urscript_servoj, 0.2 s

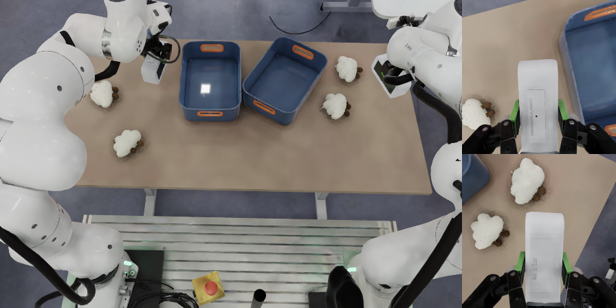R joints 9 -3 -18 -127 8 135 -33, 573 -463 161, 24 9 -97, 36 -93 0, 47. L joints -6 2 -7 -119 1 136 1, 603 279 164, 26 -5 -97, -20 -98 -1, 47. Camera -193 26 1118, 44 1 -90, 3 -100 0
servoj([0.1559, -0.0550, -0.3080, -2.2085, 0.1479, 2.3613, -0.5733]) # right
rq_move(108) # right
servoj([-0.1090, 0.0283, -0.1138, -2.0826, 0.0183, 2.3662, 0.0171]) # left
rq_move(108) # left

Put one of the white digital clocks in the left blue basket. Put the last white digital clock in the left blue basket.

servoj([0.1786, -0.0628, -0.2847, -2.2119, 0.1496, 2.3546, -0.5893]) # right
rq_move(234) # right
servoj([-0.1242, 0.0832, -0.1343, -2.0011, -0.0114, 2.3306, 0.1413]) # left
rq_move(234) # left
